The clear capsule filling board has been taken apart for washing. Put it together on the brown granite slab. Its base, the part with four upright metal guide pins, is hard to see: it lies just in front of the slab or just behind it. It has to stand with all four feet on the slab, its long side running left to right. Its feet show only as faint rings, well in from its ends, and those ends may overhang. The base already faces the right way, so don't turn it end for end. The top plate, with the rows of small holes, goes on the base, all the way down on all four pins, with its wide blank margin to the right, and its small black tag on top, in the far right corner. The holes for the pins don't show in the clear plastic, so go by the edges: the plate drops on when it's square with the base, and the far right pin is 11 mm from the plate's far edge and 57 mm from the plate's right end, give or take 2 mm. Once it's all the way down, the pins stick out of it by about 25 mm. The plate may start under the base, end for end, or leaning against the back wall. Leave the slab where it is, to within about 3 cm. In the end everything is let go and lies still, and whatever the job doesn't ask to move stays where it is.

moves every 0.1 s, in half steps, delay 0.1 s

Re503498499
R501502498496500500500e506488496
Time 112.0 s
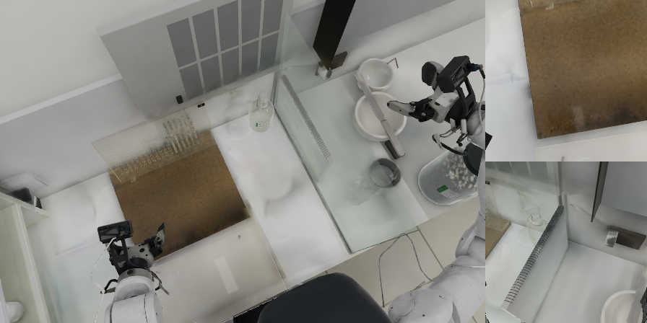C570 R585675360431526567570500572120e643720271 L431735288479557579597500526120e430746178

R504502497490500497500e514476494
R507504499486502497500e520462490
R512504499481504497500e525452485
R513506500478506496500e527438482
R516506499473508496500e528426478
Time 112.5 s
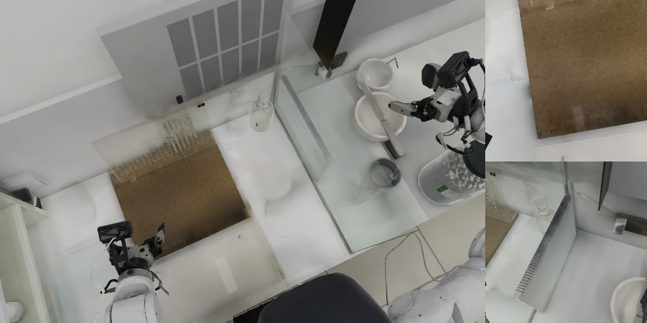C570 R585675358432535564570507571120e647711269 L431735288479557579597500526120e430746178

R518506495471510495500e525416477
R521502494468514493500e519406474
R519498494465516494500e511396472
R517492493465518494500e503388470
R521480493467524495500e492384467
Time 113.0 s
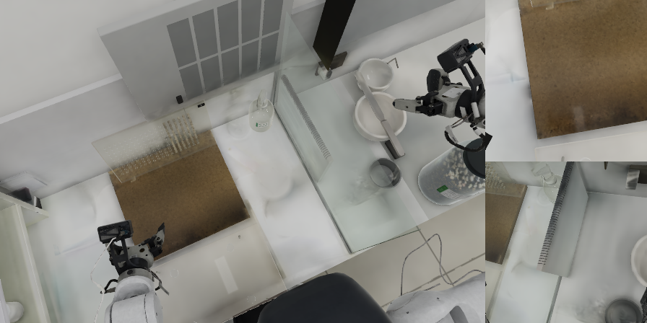C570 R588676356439555557577524559120e651688263 L431735288479557579597500526120e430746178

R516472490470528494500e478380467
R510472489470530494500e465380467
R503462488471532495500e451382469
R494454490473534496500e436386471
R481450489478534496500e425392472
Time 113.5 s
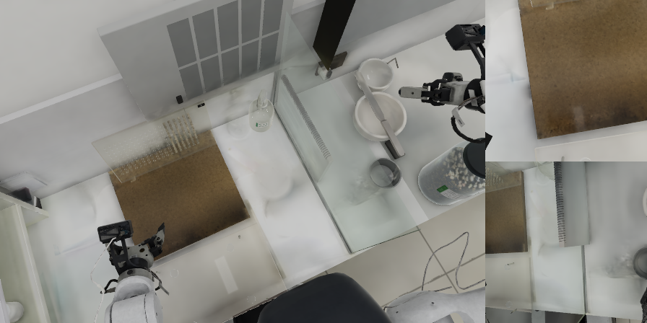C570 R588667352454572552589536530120e643659254 L431735288479557579597500526120e430746178

R470446488482532496500e413400473
R460444487486532497500e406410474
R449444486488532497500e398422477
R438446485491530496500e394434480
R427450485495526497500e392446480
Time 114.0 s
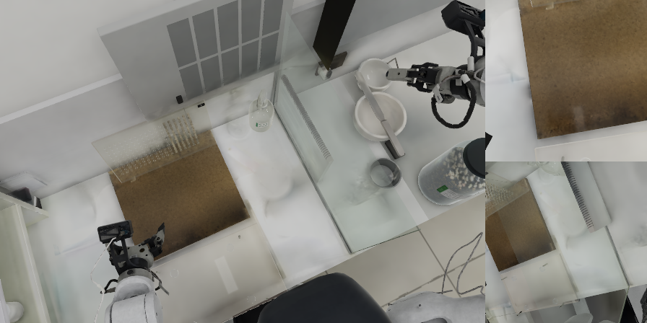C570 R577654347469580551593537498120e621636248 L431735288479557579597500526120e430746178

R421454484496522498500e394458480
R418460485499520497500e398470481
R415468483501516498500e404478482
R418474482503514499500e414486485
R426480484503512499500e424494487
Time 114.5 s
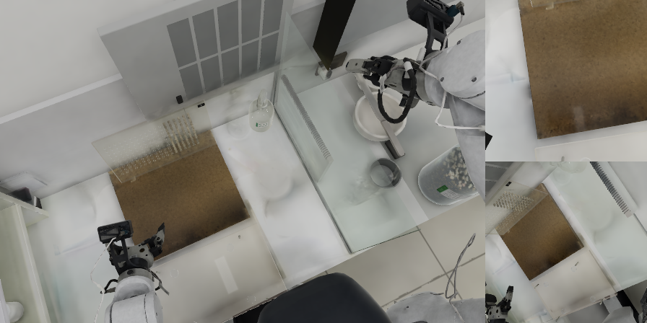C570 R555644341478582553591537480120e596626243 L431735288479557579597500526120e430746178

R434486485503508499500e434498490
R445490489501506498500e447500494
R460492491e462502497
R473494496e478502496
R491496500e490500497
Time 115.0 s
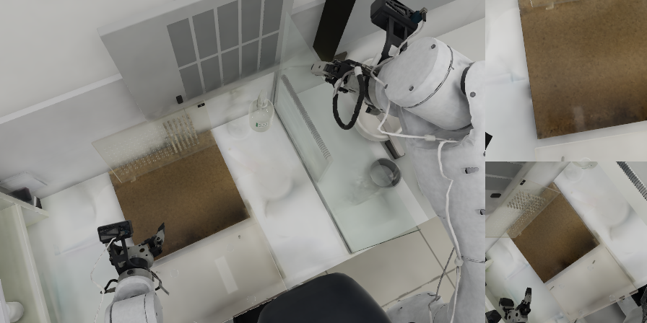C570 R541641338481582554590537475120e582626240 L431735288479557579597500526120e430746178

hold
hold
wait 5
L500502500e498498499
L502506496497504501500e493492492
L504516493495508502500e486484484
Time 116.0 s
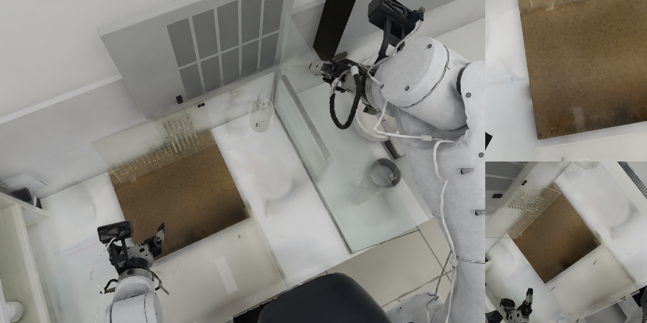C570 R540641338481582555589537475120e581626240 L431735288479557579597500525120e429745177

L503522488491510505500e478476476
L503530484487512505500e472466471
L508536479485516504500e467458464
L509542473483518503500e465448458
L508546466479518501500e462438455
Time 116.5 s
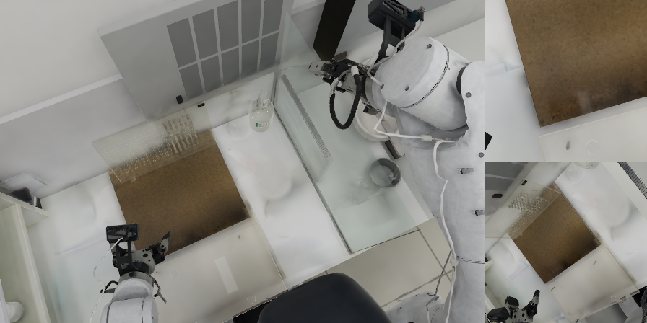C570 R540641338481582555589537475120e581626240 L434741285488564576599504513120e423737170

L509550460478520500500e462428455
L509550453477520498500e464418456
L509550444474518494500e467408459
L509548440472516493500e470400465
L509544436473512491500e476392473
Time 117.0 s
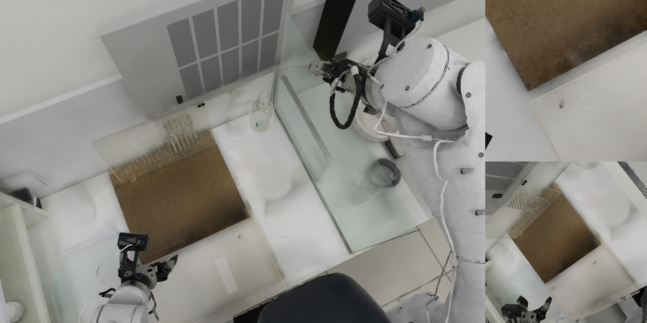C570 R540641338481582555589537475120e581626240 L438753273504578562600499494120e414717160

L510538434472510489500e482386478
L508530433471506486500e488380488
L507524436472500484500e495378497
L505516440474496485500e503378508
L504510446476494486500e510376516
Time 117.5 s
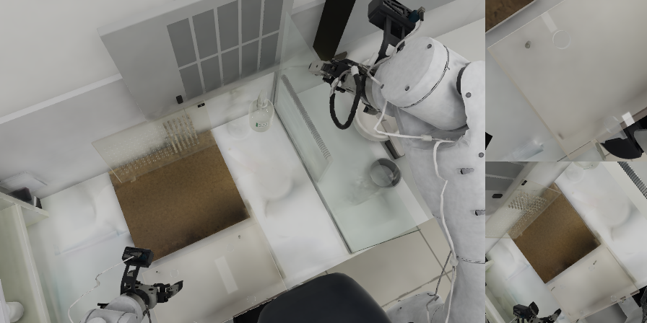C570 R540641338481582555589537475120e581626240 L443760257521589541598482490120e410688157

L501506452477490489500e518382527
L501500462478486489500e524390534
L498498472480482490500e529400541
L495496482484480492500e534408545
L494494490487480494500e536416549
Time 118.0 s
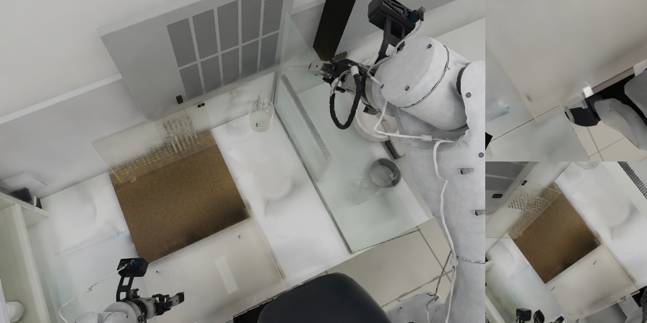C570 R540641338481582555589537475120e581626240 L445760247529592527595468507120e416660164

L489496495488480497500e538426550
L487498498489480499500e538438550
L488498503493480501500e537448547
L488498505496482500500e535456542
L488498505496486500500e531466537
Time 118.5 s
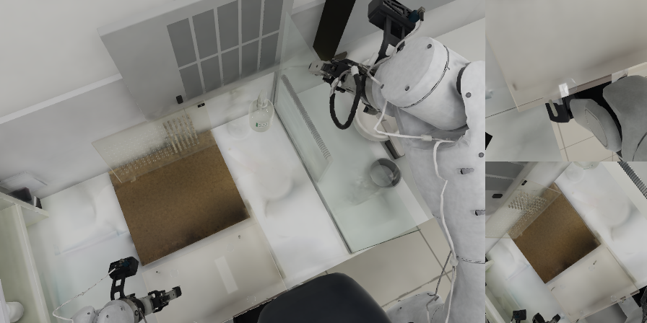C570 R540641338481582555589537475120e581626240 L444758247527593526590466527120e425643176

L488500507496488503500e524474532
L490500506498492504500e519482525
L494500504e511490514
L496500500e504496506
hold
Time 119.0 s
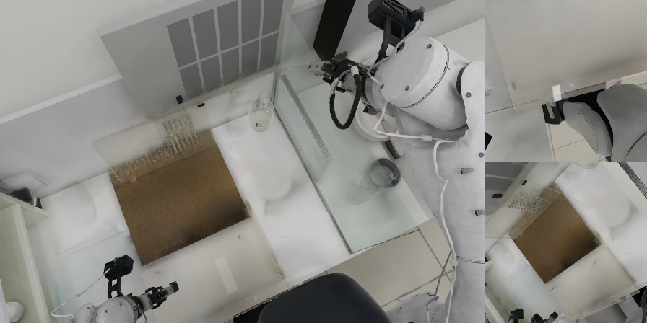C570 R540641338481582555589537475120e581626240 L442758249525593526588467534120e430638182

hold
hold
hold
R494516490500498500480 L499500502500498500479
R489532481497494501480 L499500502500498500479
R484566463490484497488 L500500500500500500488
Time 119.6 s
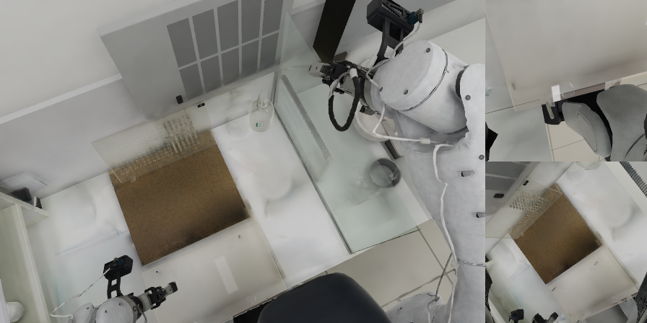C570 R539642337480581555590538476107e582626239 L442758249525593526588467535107e430637182

R481588453487478498500
R474610440485476499500e521498457
R470622430483472498500e519500460
R472628429482472496500
R471626428482470496500
